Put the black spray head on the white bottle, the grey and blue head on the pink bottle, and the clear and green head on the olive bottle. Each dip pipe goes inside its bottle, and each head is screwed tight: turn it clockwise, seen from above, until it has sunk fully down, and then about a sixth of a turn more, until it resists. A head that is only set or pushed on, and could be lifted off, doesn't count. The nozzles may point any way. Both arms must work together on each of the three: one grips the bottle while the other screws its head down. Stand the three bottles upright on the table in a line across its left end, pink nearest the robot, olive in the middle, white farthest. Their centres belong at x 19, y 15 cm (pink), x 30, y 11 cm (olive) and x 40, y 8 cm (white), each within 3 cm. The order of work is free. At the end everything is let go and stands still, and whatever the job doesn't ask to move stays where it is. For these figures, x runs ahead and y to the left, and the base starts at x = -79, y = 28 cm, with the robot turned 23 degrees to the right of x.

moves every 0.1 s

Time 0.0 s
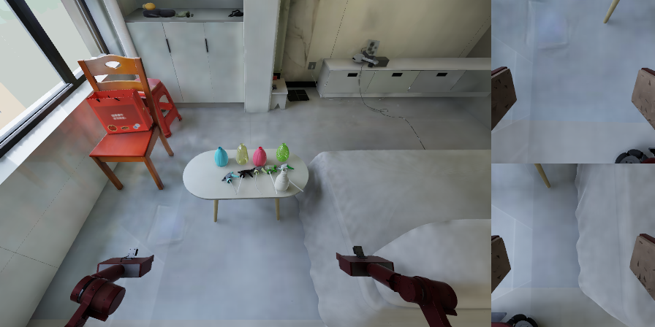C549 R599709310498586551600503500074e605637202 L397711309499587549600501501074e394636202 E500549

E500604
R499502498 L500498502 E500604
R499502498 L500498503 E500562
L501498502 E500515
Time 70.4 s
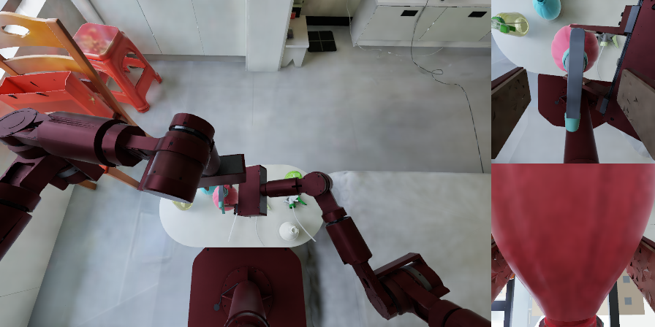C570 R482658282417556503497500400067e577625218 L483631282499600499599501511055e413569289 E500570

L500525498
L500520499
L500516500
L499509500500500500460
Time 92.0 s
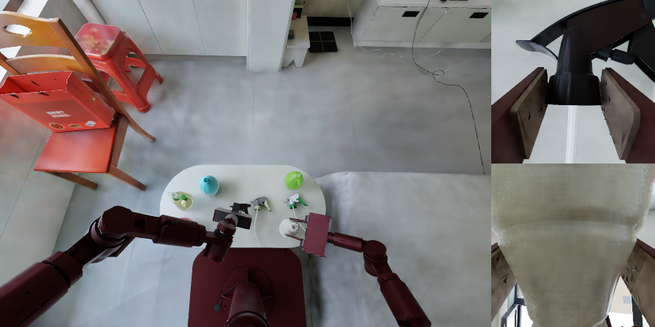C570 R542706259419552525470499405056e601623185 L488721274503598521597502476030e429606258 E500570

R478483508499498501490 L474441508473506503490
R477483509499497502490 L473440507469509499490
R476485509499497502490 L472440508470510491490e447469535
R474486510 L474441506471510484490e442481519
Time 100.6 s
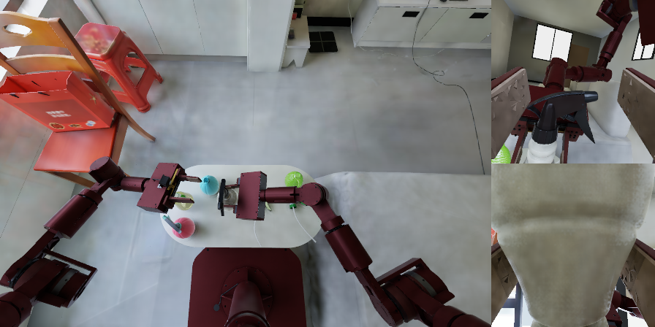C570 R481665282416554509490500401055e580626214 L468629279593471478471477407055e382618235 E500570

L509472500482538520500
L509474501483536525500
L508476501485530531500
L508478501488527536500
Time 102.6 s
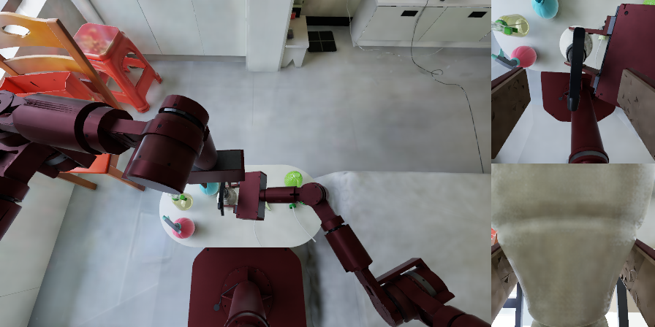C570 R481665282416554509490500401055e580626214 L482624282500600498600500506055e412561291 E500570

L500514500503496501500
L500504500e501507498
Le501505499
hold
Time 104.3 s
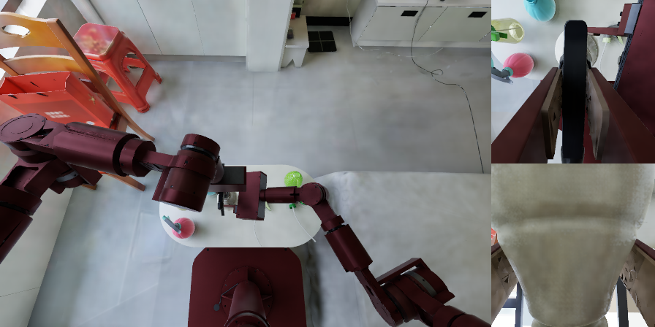C570 R481665282416554509490500401055e580626214 L483640281499600500600501500013e413571288 E500570

L500500500500500500487
L500500500500500500487
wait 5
L500501500
hold
hold
hold
L500505500
L500506500
L500503500499506500490
L500500500499513500490
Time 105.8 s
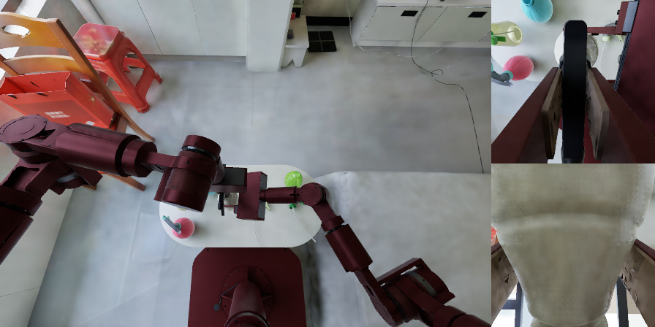C570 R482666282416554509490500401055e580626214 L484641281500600500600500493013e413571288 E500570

L499500500500519500490
L499500500500524500490
L500500500500525500490
L500500500500525500490
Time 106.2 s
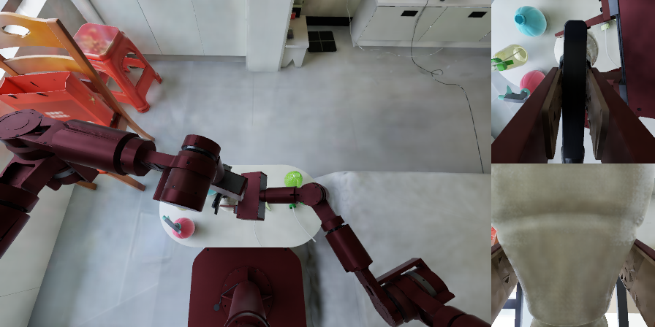C570 R481665282416554509490500401055e580626214 L484641281500600500591500458013e413569289 E500570

L499501500500525500490e500501500
L499501500500524500490e500502499
L500501499500524500490
L500500500500525500490
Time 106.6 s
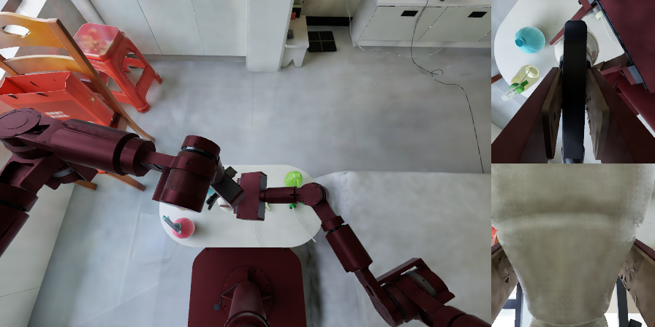C570 R481666282416554509490500401055e580626214 L483641281500600500572500431013e413568289 E500570

L500500500500525500490
L500500500500524500490
L500500500500524501490
L499500500500525501490
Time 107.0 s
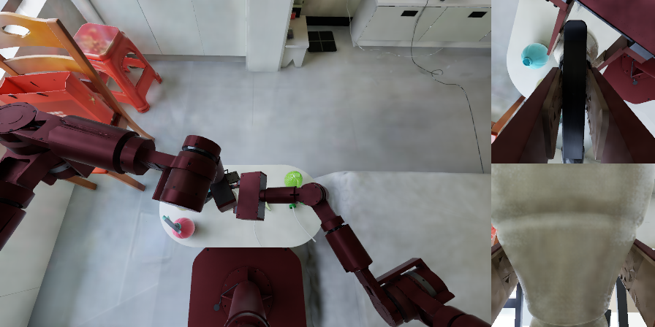C570 R481665282416554509490500401055e580626214 L483641281499600500537500407013e413566290 E500570

L500501499500525500490e499503499
L500501500500525500490e499504499
L499502499499525500490
L500502500499524500490
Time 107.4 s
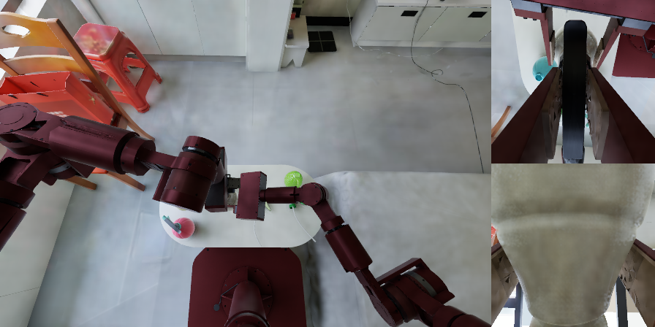C570 R481665282416553509490500400054e580626214 L483641281499600500499500400013e413565290 E500570

L500503500500524500490
L500503500500525500490
L499502500500525500490
L499501500500524500490
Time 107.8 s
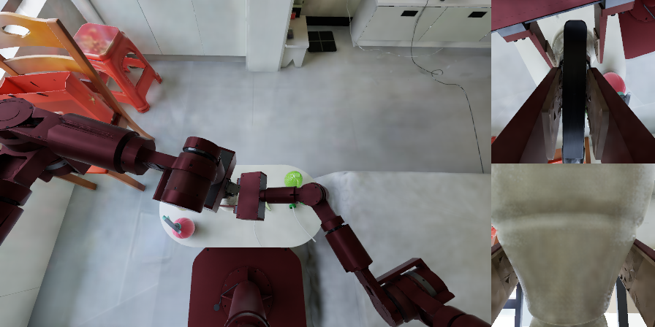C570 R481665282416554509490500401054e580626214 L484642282500600500462500408013e413564291 E500570

L500500500500524500490
L500500500500525500490e500502499
L500500500500525500490e500504499
L500501499500525501490
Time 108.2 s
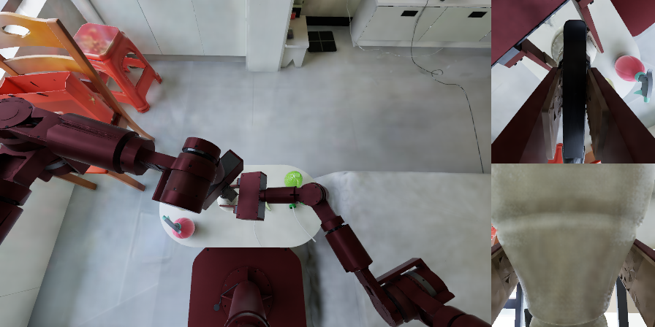C570 R481665282416554509490500401054e580626214 L484642282500600501430500429013e413563291 E500570

L499501499500525501490
L499500500500525500490
L500500500499525500490
L499501500499525500490
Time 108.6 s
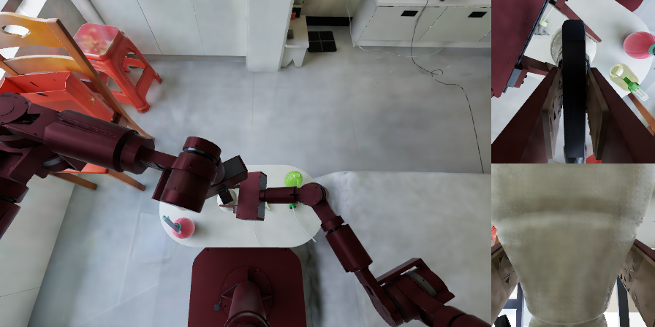C570 R481665282416554509489499401054e580626214 L484642282500600501409500458013e414561291 E500570

L500500500500500500490
L500500500500500500490
L500501500500507500490
L500500500500504500490
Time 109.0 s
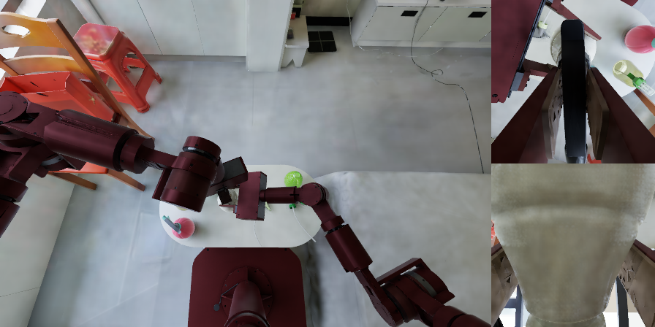C570 R481665282416554509490500401053e580626214 L484642282500600501408500462013e414561291 E500570

hold
L499501499500495500490
L499501499500490500490
L499498500500494500490
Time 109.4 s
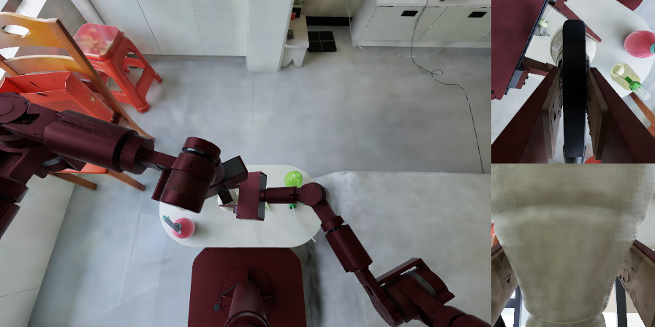C570 R481665282416554509490501400053e580626214 L484642282500600501411500455013e413561291 E500570

L500495500
L500494499
L500494500
L499497500
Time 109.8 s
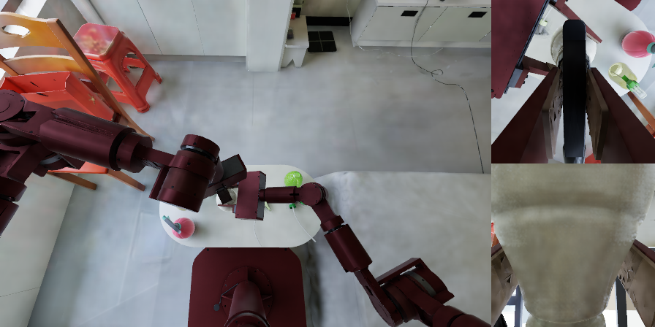C570 R480663282415552509490500400053e580626214 L483640282499600501411500455013e413560292 E500570

hold
hold
R501502500
R501502500
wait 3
R501501501500500500522
R501501501500500500522
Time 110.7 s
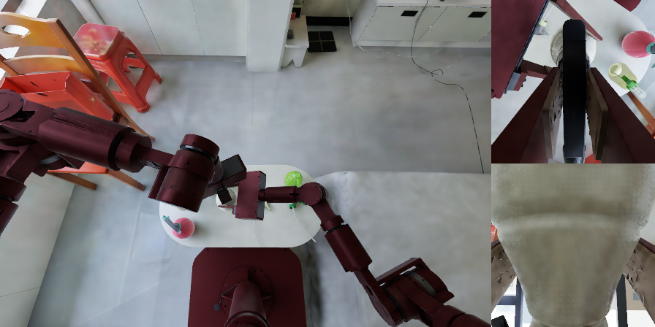C570 R481664282415552509490500401068e580626215 L483640282499600501411500455013e413560292 E500570

R501502500500500500512
hold
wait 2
R509499499
R518498498
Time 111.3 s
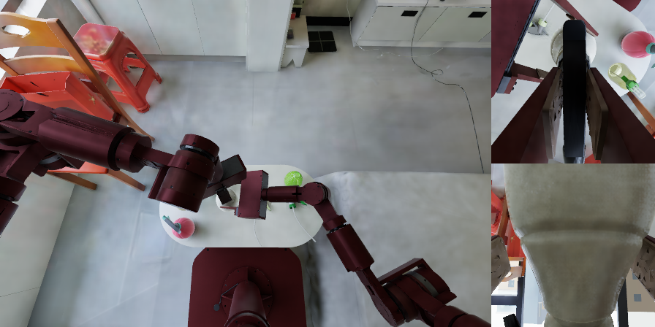C570 R483664283416553509489501401074e582626214 L483640282500600500411500455012e413560292 E500570

R528497497
R535497496
R547494494 L483497510499500500490
R556490492 L466494521498499499490
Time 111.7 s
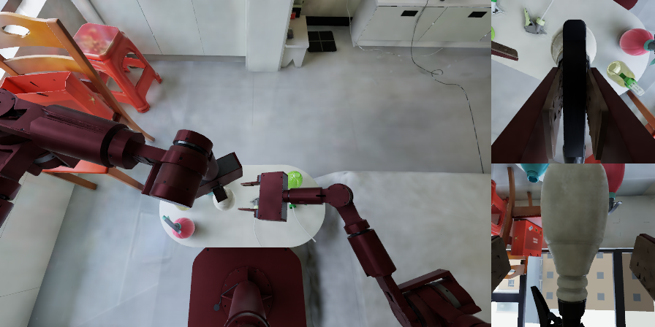C570 R500661280415553509490501401074e593627209 L478639284500600499411500455012e408560292 E500570

R557487490 L454497530
R554485488 L448501532499499499490
R543488490e524497484 L447511532e446511489
R534490492e517497487 L448520532e452517485
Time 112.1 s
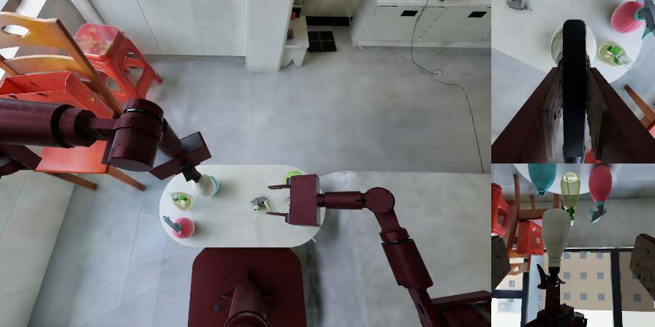C570 R520656276416553509489501401074e605626203 L457641298501600498411500455012e387561289 E500570

R517494495 L451531529
R505499499 L455537527
L457543524
L460546523
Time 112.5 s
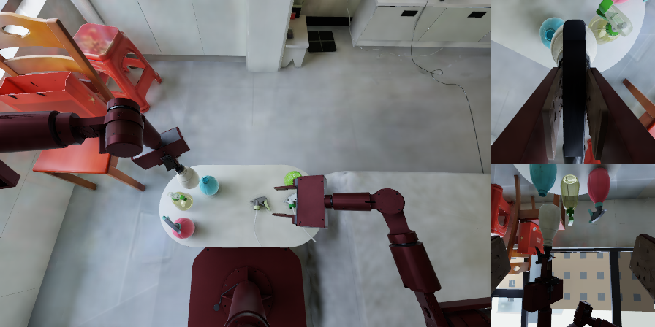C570 R524655276416553510489501401074e607626202 L441655308501600498411500455012e375567284 E500570

L464549520501499501490
L467551518501500502490
L479553511
L490553505e512531489
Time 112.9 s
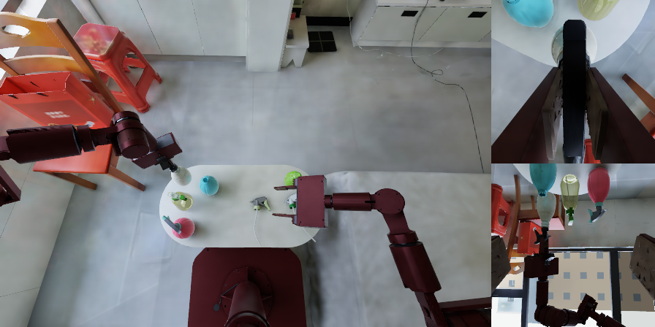C570 R524655276416553510489501401074e607626202 L427679316499600499411499455012e374577279 E500570

L497545500e513529490
L499537498
L501519499
L501505499
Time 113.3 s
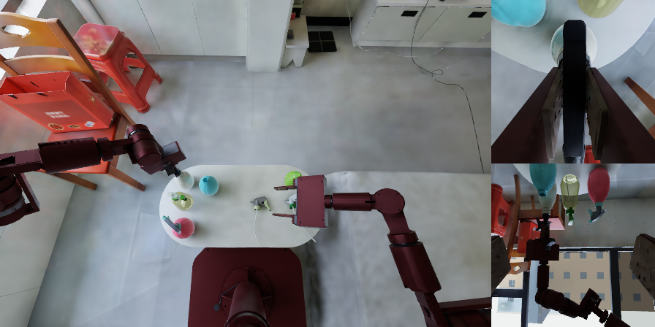C570 R524655276416553510489501401074e607626202 L427691316499600499411499455012e378585277 E500570

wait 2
L500501500
L499502500
hold
L500502500
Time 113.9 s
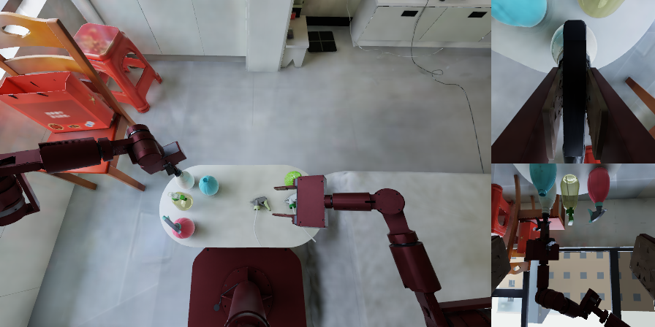C570 R524655276416553510489501401074e607626202 L427691316499600499411499455012e378585277 E500570

L500503500
L500503499
L500502500
L500502500
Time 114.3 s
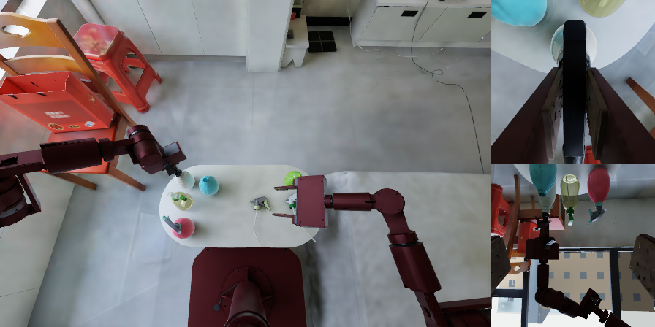C570 R524655276416553510489501401074e607626202 L427692316500600499411499455012e379585277 E500570

L500502500
L500502500
L500503500
L500503500
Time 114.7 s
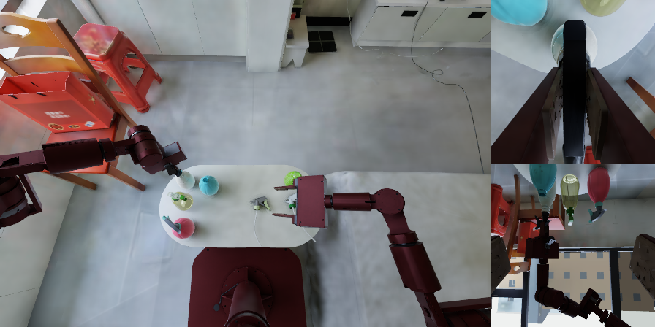C570 R524655276416553510489501401074e607626202 L427693316500600499411499455012e379585276 E500570

L500500500
L500500500
L500500500
L500499500
L499498499
hold
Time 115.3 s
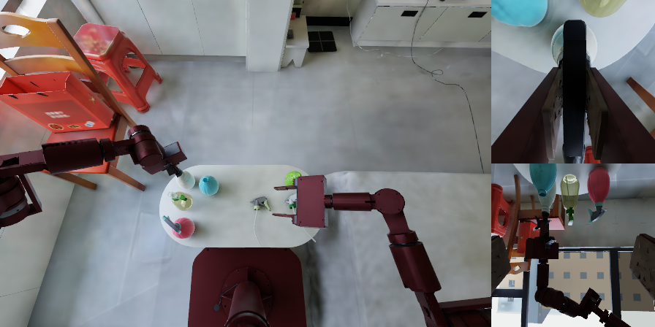C570 R524655276416553509489501401074e607626202 L427692316500600499411499455012e379585276 E500570

hold
L500500500500500500538
L500500500500500500538
L500500500500500500521
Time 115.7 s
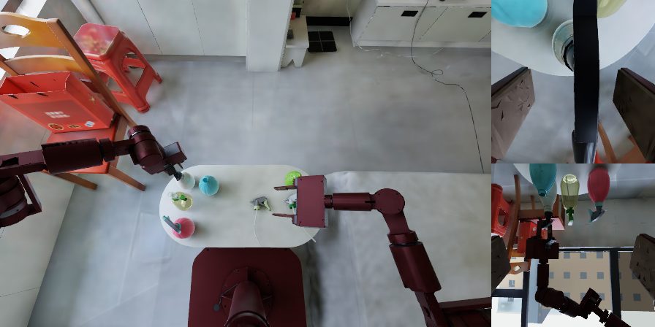C570 R524655276416553509489501401074e607626202 L427692316500600499411499455049e379585276 E500570

hold
hold
hold
hold
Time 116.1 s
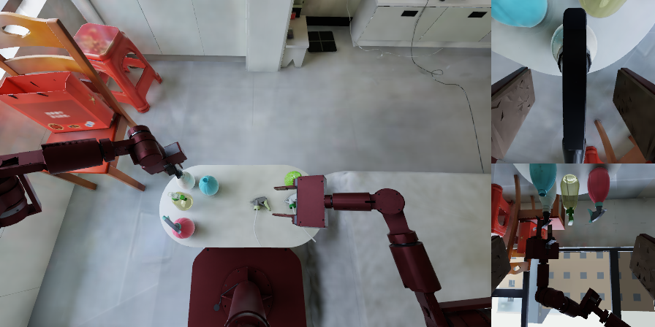C570 R524655276416553509489501401074e607626202 L427692316500600499411499455049e379585276 E500570

hold
L500480500
L500460500
L488452500
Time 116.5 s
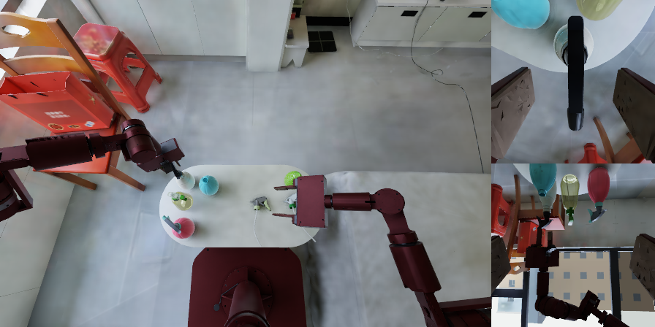C570 R524655276416553509489501401074e607626202 L427685315499600499411499455049e376582277 E500570

L478453497
L462465494
L451476491
L456485491e464495476
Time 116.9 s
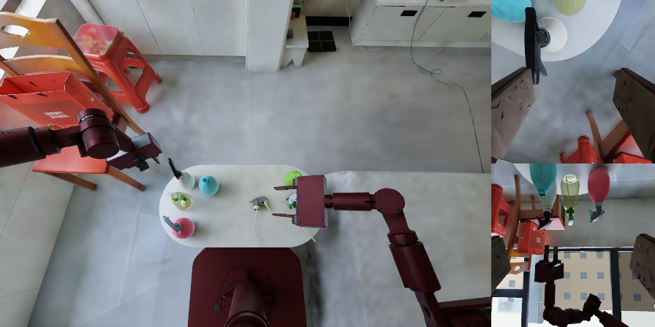C570 R523655276416553509489501401074e607626202 L411669312499600499411499455049e358573272 E500570

L466489493e474498479
L482495495
L494498499
hold
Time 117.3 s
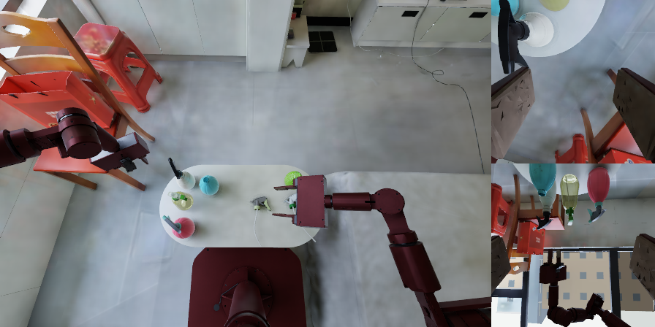C570 R524655276416553509489501401074e607626202 L404666311499600499411499455049e353572267 E500570

hold
hold
hold
hold
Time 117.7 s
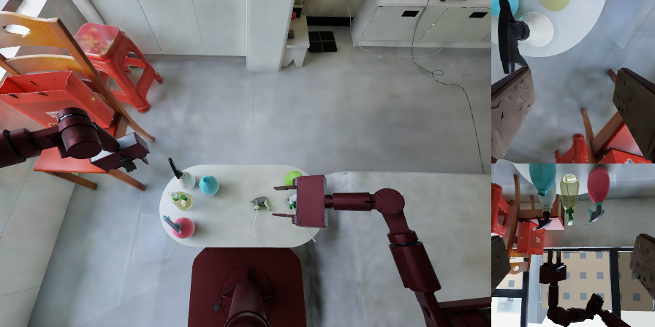C570 R524655276416553509489501401074e607626202 L404666311499600499411499455049e353572267 E500570

hold
hold
hold
hold
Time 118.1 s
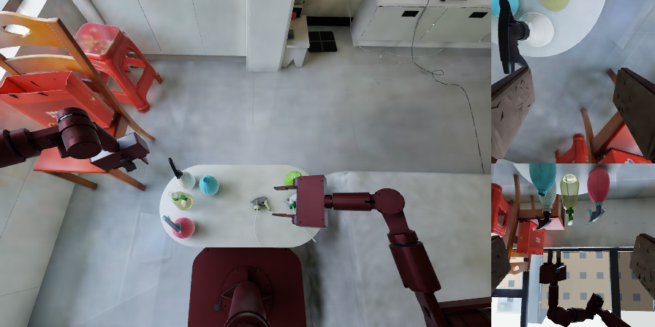C570 R524655276416553509489501401074e607626202 L404666311499600499411499455049e353572267 E500570

hold
hold
hold
hold
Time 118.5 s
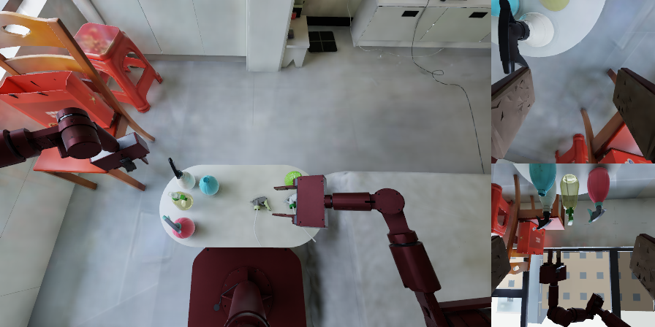C570 R524655276416553509489501401074e607626202 L404666311499600499411499455049e353572267 E500570

done
